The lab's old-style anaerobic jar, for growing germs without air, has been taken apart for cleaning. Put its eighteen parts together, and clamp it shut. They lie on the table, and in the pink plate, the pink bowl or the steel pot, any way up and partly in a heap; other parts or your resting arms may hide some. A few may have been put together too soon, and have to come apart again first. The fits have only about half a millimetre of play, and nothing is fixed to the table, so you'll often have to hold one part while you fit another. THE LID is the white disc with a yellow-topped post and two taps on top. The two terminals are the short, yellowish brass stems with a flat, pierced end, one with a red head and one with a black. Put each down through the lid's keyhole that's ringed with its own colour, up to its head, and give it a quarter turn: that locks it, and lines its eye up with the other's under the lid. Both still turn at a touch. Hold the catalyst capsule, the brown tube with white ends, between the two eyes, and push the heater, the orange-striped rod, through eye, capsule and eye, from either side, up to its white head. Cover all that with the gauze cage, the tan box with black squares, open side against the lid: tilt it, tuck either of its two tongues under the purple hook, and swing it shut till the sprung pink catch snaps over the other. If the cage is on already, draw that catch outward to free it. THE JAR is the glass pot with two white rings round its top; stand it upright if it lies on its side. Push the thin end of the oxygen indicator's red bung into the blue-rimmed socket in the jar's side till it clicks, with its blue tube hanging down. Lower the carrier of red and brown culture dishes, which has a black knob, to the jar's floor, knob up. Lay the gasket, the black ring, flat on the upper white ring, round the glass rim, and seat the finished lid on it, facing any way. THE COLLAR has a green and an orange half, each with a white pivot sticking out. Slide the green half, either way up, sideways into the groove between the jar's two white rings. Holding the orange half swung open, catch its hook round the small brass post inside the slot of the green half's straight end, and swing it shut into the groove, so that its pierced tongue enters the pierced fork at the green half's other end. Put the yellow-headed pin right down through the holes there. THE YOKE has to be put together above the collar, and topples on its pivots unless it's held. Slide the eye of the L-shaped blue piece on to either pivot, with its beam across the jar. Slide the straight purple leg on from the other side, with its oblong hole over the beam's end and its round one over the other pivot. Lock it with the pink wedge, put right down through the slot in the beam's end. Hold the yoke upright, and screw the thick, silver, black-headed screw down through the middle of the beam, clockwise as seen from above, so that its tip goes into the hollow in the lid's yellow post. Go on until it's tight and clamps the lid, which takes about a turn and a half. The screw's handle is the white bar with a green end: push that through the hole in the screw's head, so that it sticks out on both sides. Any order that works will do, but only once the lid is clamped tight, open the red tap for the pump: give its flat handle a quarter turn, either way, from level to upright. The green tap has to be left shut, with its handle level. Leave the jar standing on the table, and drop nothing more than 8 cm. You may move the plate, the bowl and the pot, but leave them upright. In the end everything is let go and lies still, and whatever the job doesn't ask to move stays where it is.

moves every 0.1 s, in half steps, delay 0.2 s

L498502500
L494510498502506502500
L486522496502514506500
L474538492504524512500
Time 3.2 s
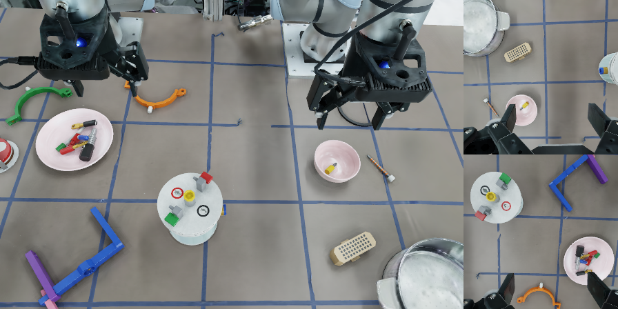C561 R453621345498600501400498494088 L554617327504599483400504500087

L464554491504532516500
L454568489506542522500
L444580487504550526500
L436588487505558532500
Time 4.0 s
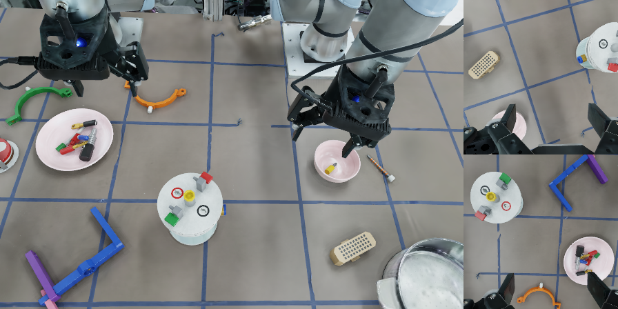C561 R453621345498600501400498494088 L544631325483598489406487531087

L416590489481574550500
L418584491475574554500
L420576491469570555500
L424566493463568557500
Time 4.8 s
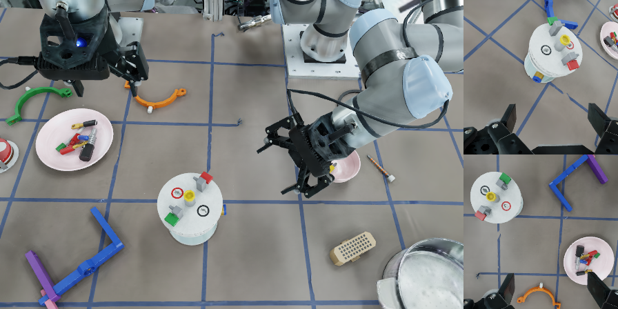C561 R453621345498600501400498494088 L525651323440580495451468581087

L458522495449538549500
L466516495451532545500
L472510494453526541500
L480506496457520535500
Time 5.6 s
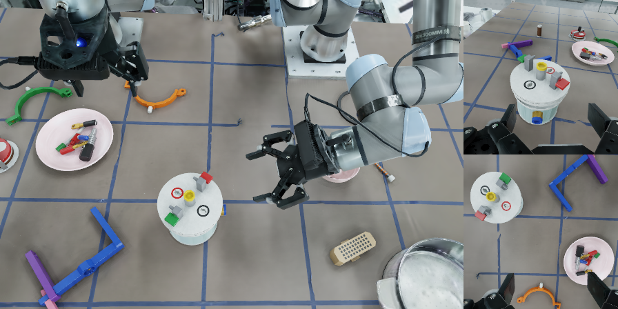C561 R453621345498600501400498494088 L515655322414550492486492599087

L498500498492502506500
hold
hold
hold
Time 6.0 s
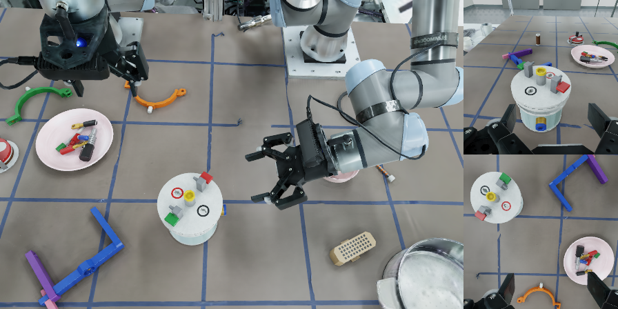C561 R453621345498600501400498494088 L514655322411545491489499599087

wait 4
R500502500
R498510502500506502500
R494522502500512504500
R490538504498522508500
R484554506496530510500
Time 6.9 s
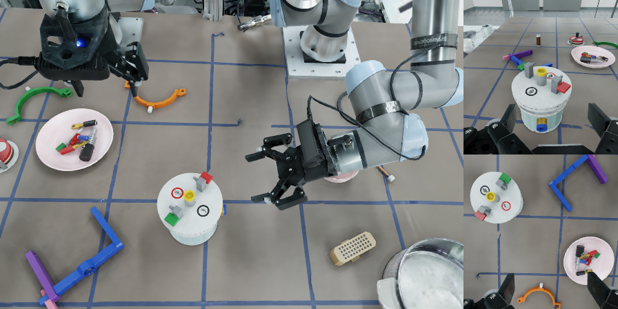C561 R453622345498600501400498495088 L515655322411544490489499599087

R480570510496540514500
R476584514494548516500
R472594520492556518500
R468604527488562522500
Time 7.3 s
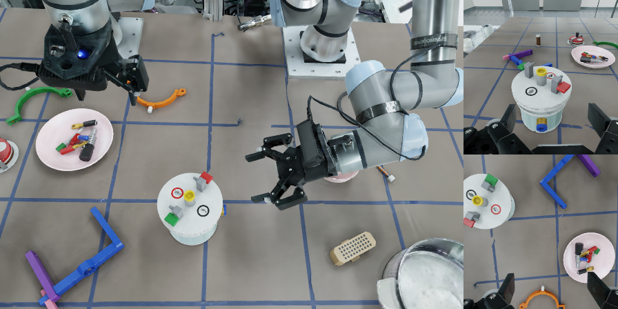C561 R451628345494600501400494506088 L515656322411544491489499599087

R463612533486568522500
R459618539482572524500
R455622547478576524500
R453622553476578526500
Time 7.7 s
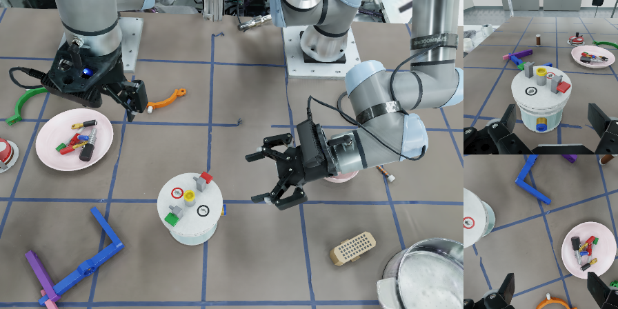C561 R447640348486599499406487531088 L515656322411544491489499599087

R449622561472580526500
R447618567468582525500
R445614573464582525500
R443608577462580523500
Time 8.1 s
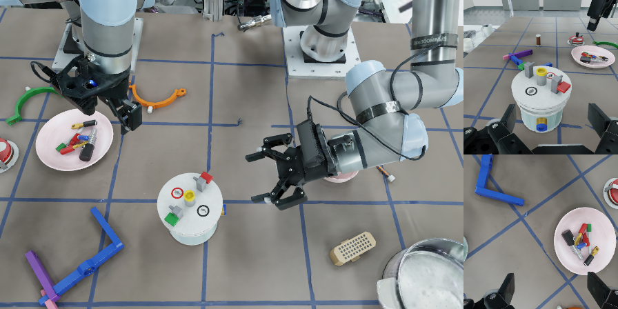C561 R442655354474597497423482560088 L515656322411544491489499599087

R441602581460578523500
R441594585458576521500
R441586585458572519500
R443576585456568519500
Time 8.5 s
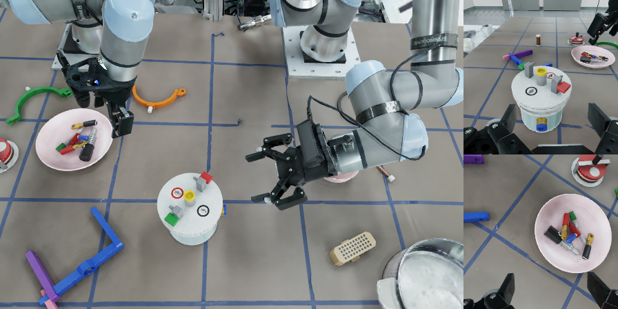C561 R435668363463593493449486585088 L515656322411544491489499599087

R445566583458562517500
R447556579458556515500
R451548573462550513500
R457538567464544511500
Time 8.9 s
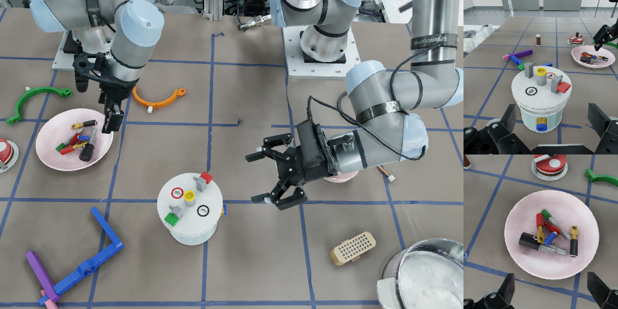C561 R428678373453588490476499597088 L515656322411544491489499599087

R463530557470536508500
R471522546476530506500
R479516532482520504500
R486510520488514502500
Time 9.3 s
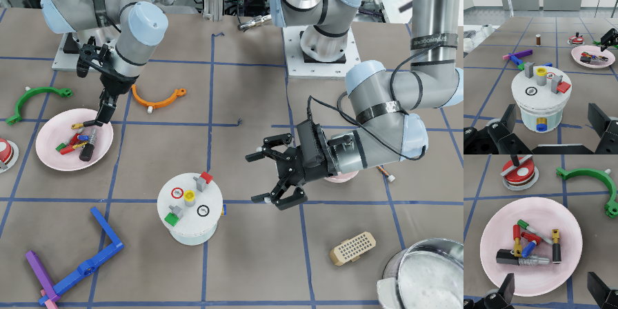C561 R423683381447584487495513599088 L515655322411544491489499599087

R492504512492508502500
R496502506
hold
hold
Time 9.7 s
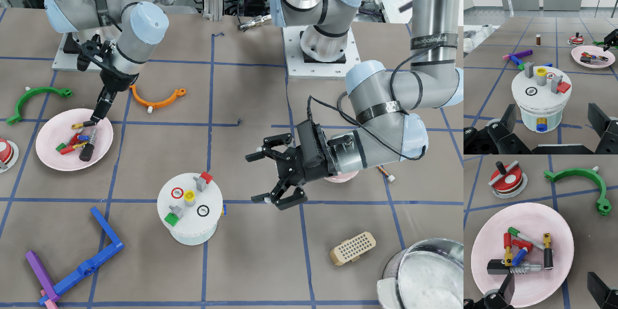C561 R421685384445582486502518598088 L515655322411544491489499599087

hold
hold
hold
hold
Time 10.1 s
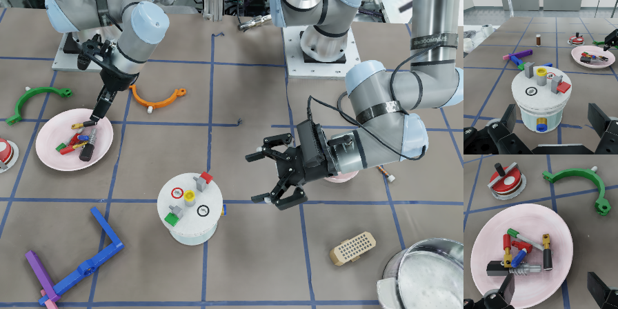C561 R420685385444582485502519598088 L515655322411544491489499599087

R496506498502500500460
R490512496502500502460
R482522494504500504460
R474528494
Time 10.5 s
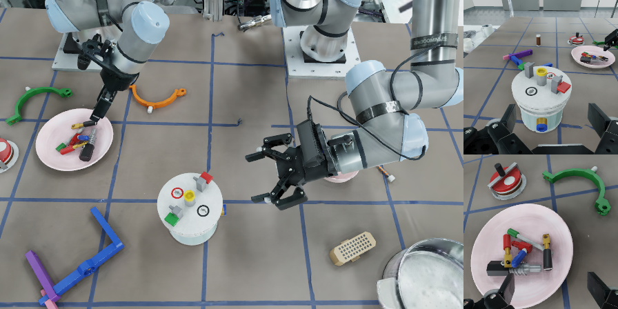C561 R420685385444582485502519598088 L515655322411544491489499599087

R476526494502500504460
R474530494502500504460
R474532494502500504472
R474534494502500502476
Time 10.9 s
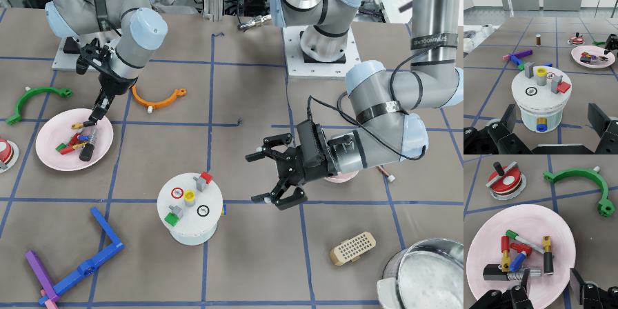C561 R418688384443581486502518598050 L515655322411544491489499599087

R472534494502500502480
R474534494500500502490
R476532496
R478528496
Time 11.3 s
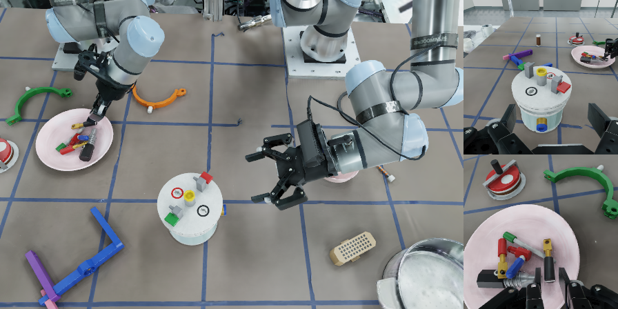C561 R415691383442581486502518598025 L515655322411544491489499599087

R480524496
R486518498
R490512498
R494506500502500500476
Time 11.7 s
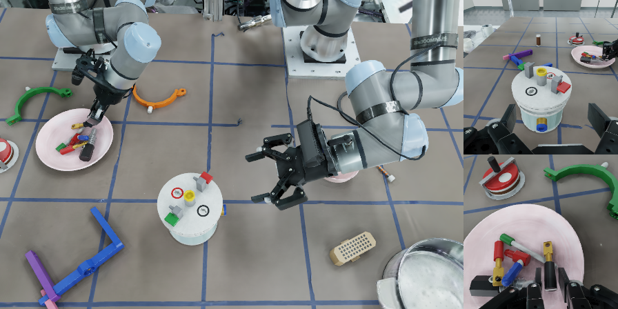C561 R413695383442580486501518598024 L515655322411544491489499599087

R496504500502500500476
R498502500502500500476
hold
R500502500500500498483
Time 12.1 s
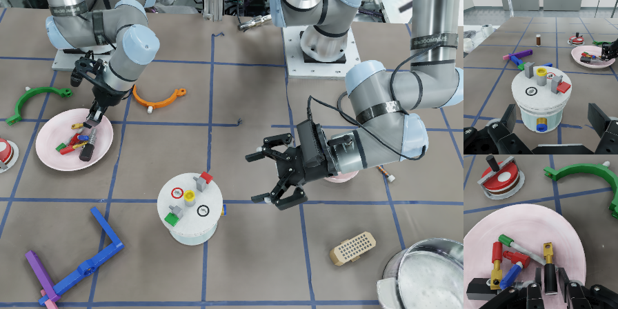C561 R412696383442580486501518598021 L515655322411544491489499599087

R500502500500500498485
R500490500500500498485
R500480500500500500485
R500468500
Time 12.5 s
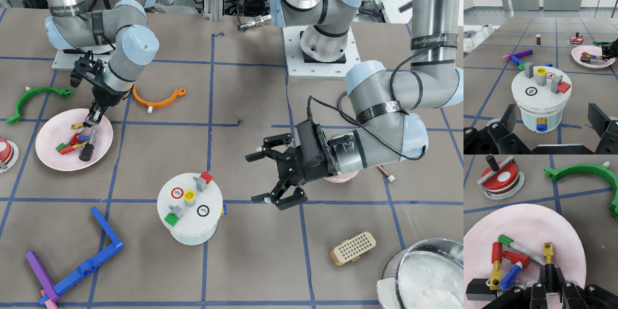C561 R412696383442580486501518598016 L515655322411544491489499599087

R500458500
R500460496
R502458498
R502458498
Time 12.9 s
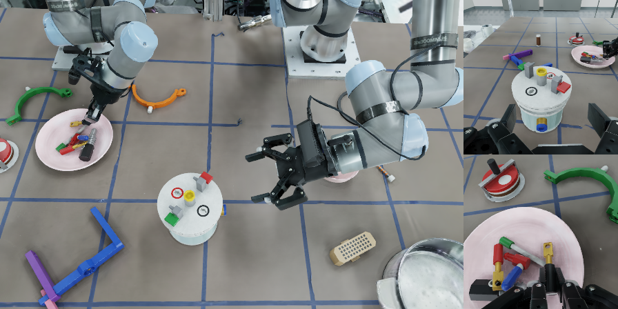C561 R411693383442580487501517599016 L515655322411544491489499599087

R502466498
R502476498
R502484498
R502490498
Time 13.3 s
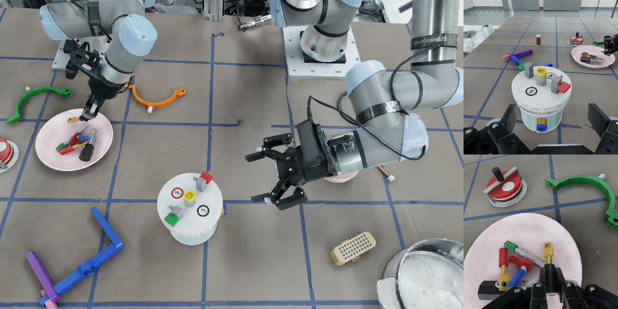C561 R411689383442580487501517599016 L515655322411544491489499599087

R502494498
R502496496
R500496498
R500498498
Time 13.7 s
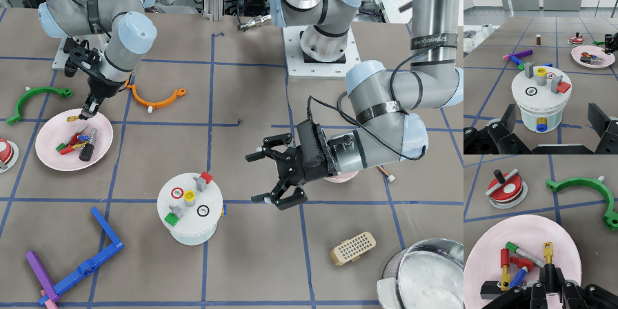C561 R412688383442580487501517599016 L515655322411544491489499599087

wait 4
R504500494502498498490
R514498480506496496490
R527492456512492492490
R545486427520488488490
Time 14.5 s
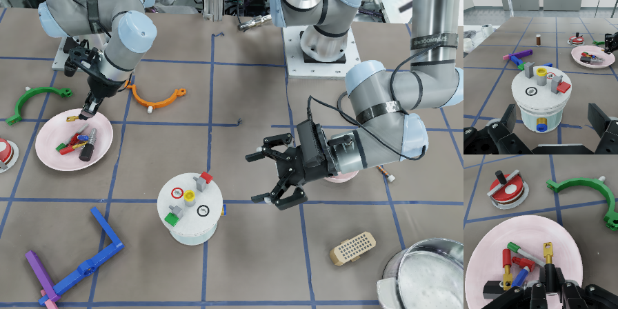C561 R412687382442580486501518598016 L515655322411544491489499599087

R562476401528482484490
R580464379536476479490
R594448362542472475490
R604432354546468471490
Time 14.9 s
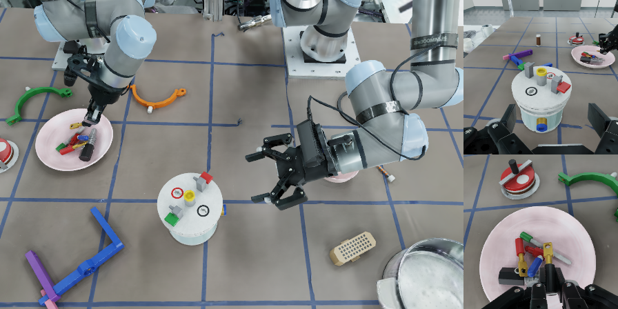C561 R417685375446584489497511599016 L515655322411544491489499599087

R612414354547466467490
R616398360547466463490
R616384370547464461490
R614372384545466459490
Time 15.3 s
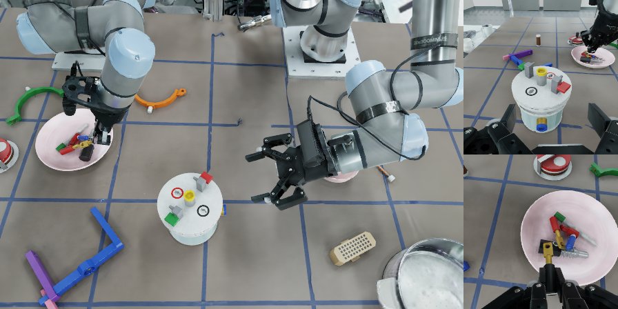C561 R429678357457590499485494599016 L515655322411544491489499599087

R608366400541466459490
R601364418537468461490
R591370435533472463490
R577382451529476468490
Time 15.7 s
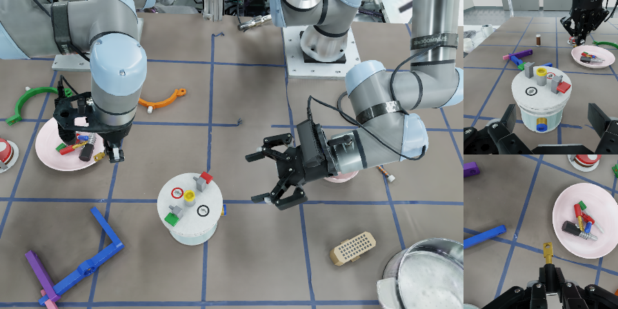C561 R443664342471595511468480593016 L515655322411544491489499599087

R563402465524482474490
R546428477518486482490
R528454488512492488490
R516474494506494494490
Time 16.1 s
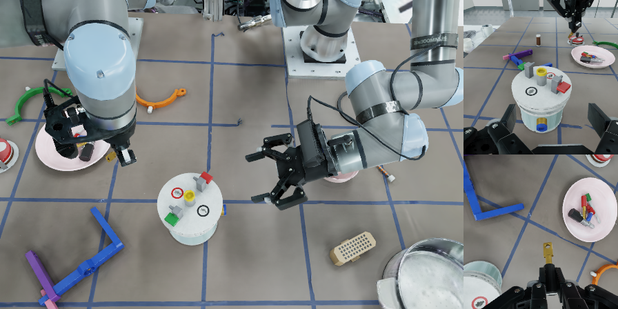C561 R452649336483596520456474586016 L515655322411544491489499599087

R508486498
R504494500
hold
hold
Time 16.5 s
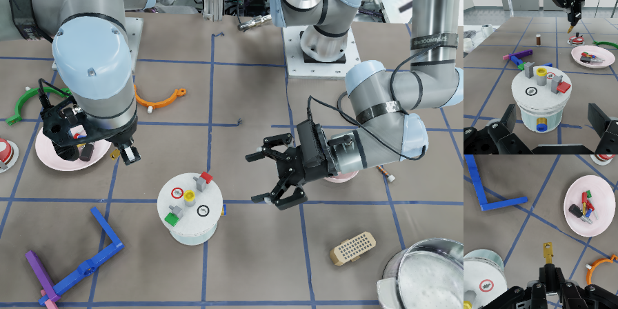C561 R455645334486596523452473584016 L515655322411544491489499599087

hold
R504502496502500498490
R514500486506496492490
R532500469512492486490
R551498449518486476490
R569500431523480466490
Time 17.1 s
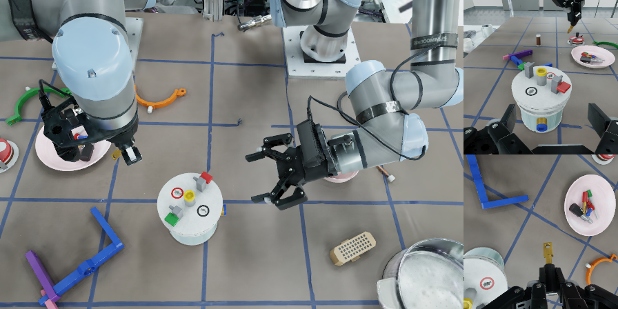C561 R456645334487596524451473583016 L515655322411544491489499599087

R585500417527476458490
R599502408529472450490
R606504404529472444490
R608508404527472440490
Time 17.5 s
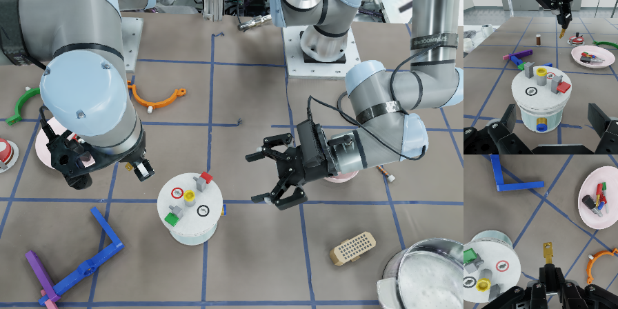C561 R464644327497595532441472576016 L515655322411544491489499599087

R609510406525474438490
R603512414523476438490
R593514423519480442490
R581514435515484446490
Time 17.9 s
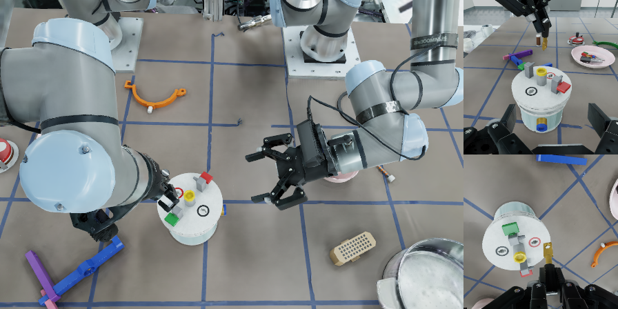C561 R477645315515589544427480565016 L515655322411544491489499599087

R565512449511488456490
R545510463507492466490
R528506476504496478490
R514504486502498488490
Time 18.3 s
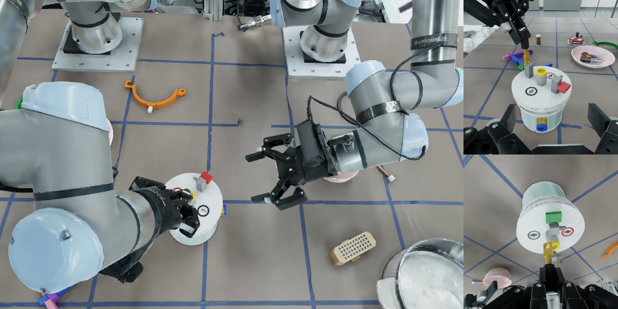C561 R488646307530580551419493558016 L515655322411544491489499599087

R506502492502500494490
R502502496
hold
hold
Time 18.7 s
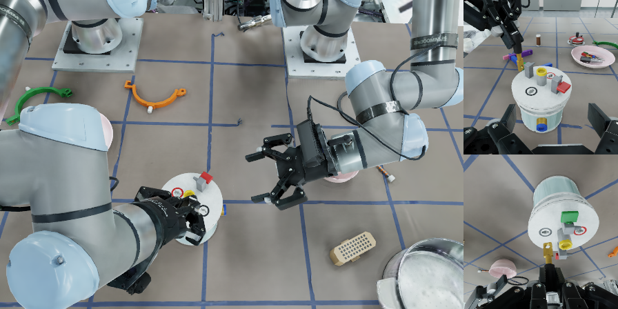C561 R490647305535577553418498557016 L515655322411544491489499599087

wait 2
R504510506
R516534520
R527558538
R531560546
